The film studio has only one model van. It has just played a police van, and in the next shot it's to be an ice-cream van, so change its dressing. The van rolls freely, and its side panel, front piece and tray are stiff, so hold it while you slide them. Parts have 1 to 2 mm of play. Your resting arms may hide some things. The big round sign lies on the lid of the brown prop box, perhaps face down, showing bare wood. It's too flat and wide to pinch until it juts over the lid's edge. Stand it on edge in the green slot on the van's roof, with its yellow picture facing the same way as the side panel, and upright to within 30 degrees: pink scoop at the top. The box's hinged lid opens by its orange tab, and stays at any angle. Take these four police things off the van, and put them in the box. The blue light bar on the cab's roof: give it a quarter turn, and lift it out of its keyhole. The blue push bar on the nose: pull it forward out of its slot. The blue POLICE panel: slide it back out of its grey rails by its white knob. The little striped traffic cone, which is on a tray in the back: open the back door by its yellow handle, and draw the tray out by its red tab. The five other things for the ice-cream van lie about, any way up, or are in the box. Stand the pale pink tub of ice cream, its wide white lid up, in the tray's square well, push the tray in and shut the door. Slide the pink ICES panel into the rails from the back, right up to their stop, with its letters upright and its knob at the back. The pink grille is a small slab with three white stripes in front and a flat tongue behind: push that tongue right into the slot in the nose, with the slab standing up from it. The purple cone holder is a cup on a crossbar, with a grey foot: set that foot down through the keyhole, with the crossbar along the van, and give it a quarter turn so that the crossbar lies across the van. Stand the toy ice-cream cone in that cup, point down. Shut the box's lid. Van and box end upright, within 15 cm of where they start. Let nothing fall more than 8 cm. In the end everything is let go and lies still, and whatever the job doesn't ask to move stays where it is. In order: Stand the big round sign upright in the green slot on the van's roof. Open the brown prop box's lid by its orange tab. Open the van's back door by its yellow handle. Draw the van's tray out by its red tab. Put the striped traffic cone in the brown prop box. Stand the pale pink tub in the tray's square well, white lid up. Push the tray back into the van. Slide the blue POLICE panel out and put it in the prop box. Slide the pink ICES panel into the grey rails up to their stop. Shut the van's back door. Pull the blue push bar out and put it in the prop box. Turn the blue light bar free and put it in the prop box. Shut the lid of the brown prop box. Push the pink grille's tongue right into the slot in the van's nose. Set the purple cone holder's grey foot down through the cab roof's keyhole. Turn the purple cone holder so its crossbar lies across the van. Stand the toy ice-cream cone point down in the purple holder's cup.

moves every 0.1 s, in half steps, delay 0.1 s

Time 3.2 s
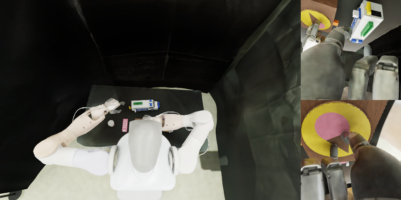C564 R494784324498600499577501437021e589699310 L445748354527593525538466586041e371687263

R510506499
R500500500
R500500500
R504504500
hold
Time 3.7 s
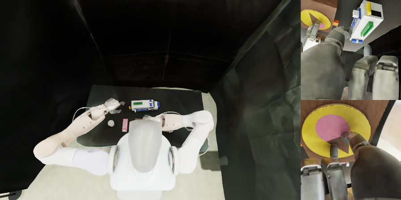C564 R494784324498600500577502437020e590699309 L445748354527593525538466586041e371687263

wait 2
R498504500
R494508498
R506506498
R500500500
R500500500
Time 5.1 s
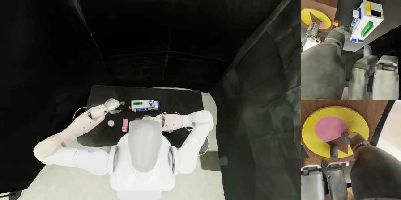C564 R494784324497600500577502437020e589699310 L445748354527593525538466586041e371687263

R500500500
R492502500
R490502501
hold
hold
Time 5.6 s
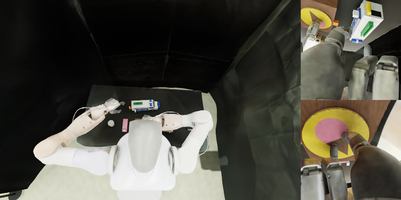C564 R493784325497600500577502437020e589699310 L445748354527593525538466586041e371687263

hold
R496502500
R492502500
R490504499
R500500500
R500500500
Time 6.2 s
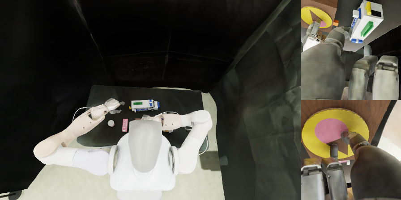C564 R492784325497600500577502437020e588699311 L445748354527593525538466586041e371687263

R510504499
R510500497
Re502500498
hold
hold
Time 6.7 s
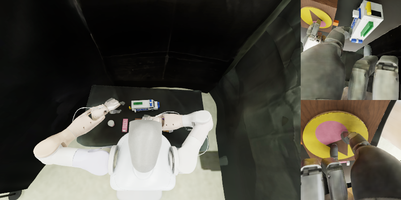C564 R493784325497600499577502436020e589699310 L445748354527593525538466586041e371687263

R506500500
R512500499
R516500499
R520500499
R518500499
R512500499
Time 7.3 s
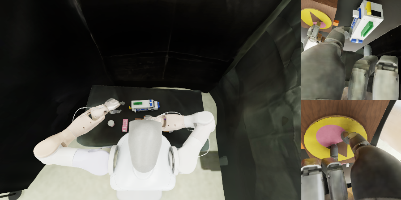C564 R497784324497600499577502437020e592698308 L445748354527593525538466586041e371687263

R506500500
hold
hold
hold
R506500500
R512502499
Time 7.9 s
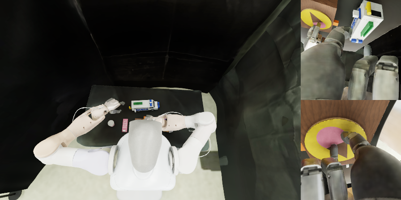C564 R498784324497600499577502437020e593698307 L445748354527593525538466586041e371687263

R520502499
R526500497
R528500497
R528502499
R528502499
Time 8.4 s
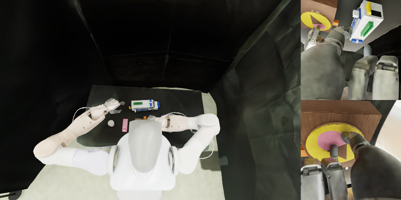C564 R504784324497600499577502437020e597697303 L445748354527593525538466586041e371687263

R530500498
R530500498
R528500499
R522500499
R516500499
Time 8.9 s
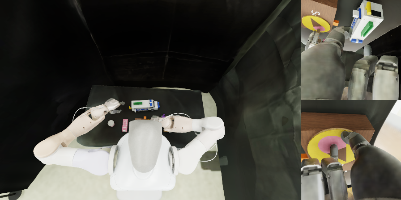C564 R511784323497600499577502437020e602695298 L445748354527593525538466586041e371687263

R508500500
hold
hold
hold
R486492501
R472484501
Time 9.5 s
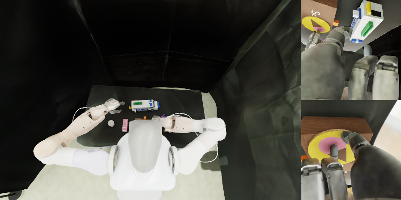C564 R512784323497600499577502436020e603695297 L445748354527593525538466586041e371687263

R450492501
R434502501
R460508500
R492510498
R504508500
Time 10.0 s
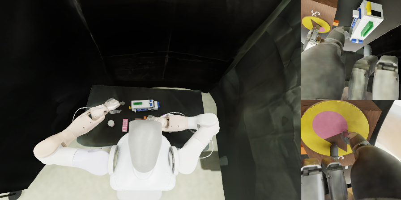C564 R502784323497600499577502437020e596697304 L445748354527593525538466586041e371687263

R506504500
R514502499
R522502499
R526502501
R526502501
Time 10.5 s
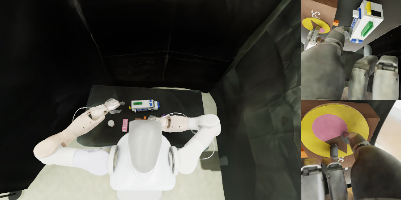C564 R505784323496600500577502437020e598696302 L445748354527593525538466586041e371687263

R520502499
R516502499
R510502499
hold
R502470500
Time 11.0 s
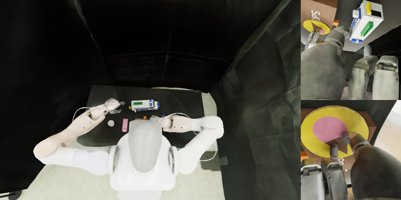C564 R509784323497600500577502437020e601695299 L445748354527593525538466586041e371687263

R502440500
R498460502
R498492502
hold
hold
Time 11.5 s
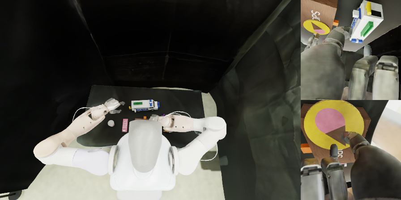C564 R509777323497600499577502437020e603693297 L445748354527593525538466586041e371687263

R502500500488518507500
R504500500479536511500
R506502502471550514500
R508502504463560516500
R510500503461562518500
R512498503461562518500
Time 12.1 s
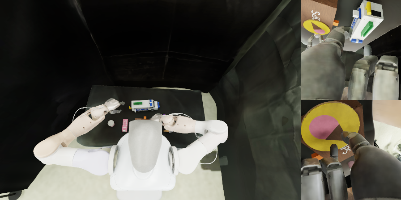C564 R511777324480595477544488411020e607696292 L445748354527593525538466586041e371687263

R520494505459560518500
R524490507459560518500
R529484510459560520505
R533478510459558522505
R539480510457556520500
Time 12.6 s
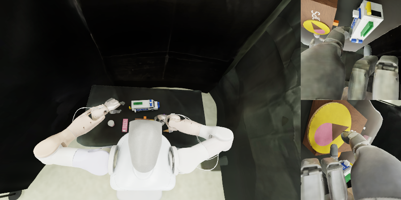C564 R517774326445575464495454411022e612698281 L445748354527593525538466586041e371687263

R539480510457556522500
R533492510457558522500
R528506509455556522500
R520524505455554524505
R512538503455554524505
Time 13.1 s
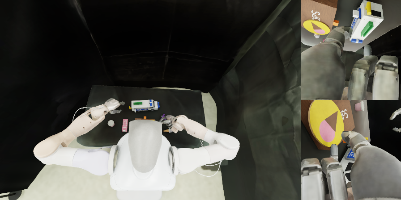C564 R526773328414545477470418450023e616698271 L445748354527593525538466586041e371687263

R506548502455554524500
R502556502455554524500
R502546500465542520500
R502534498475528513500
R500516500486514507500e497500514
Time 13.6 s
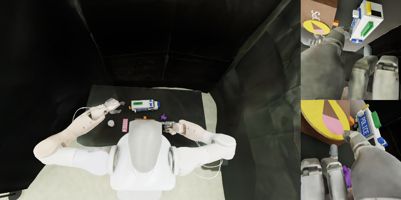C564 R528785328403522508478402499026e615702273 L445748354527593525538466586041e371687263

Re499494510
hold
hold
hold
hold
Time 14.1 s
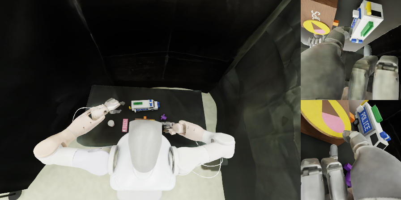C564 R528787328403520511480402503026e615702274 L445748354527593525538466586041e371687263

hold
R482506501502500498500
R464512504
R460510504
R462508504
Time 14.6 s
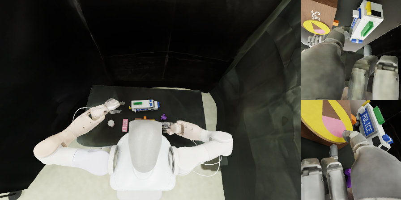C564 R523788329403521511479402502026e613704278 L445748354527593525538466586041e371687263

R474506503
R486504501
R494502500502500498472
R498500502502500498472
hold
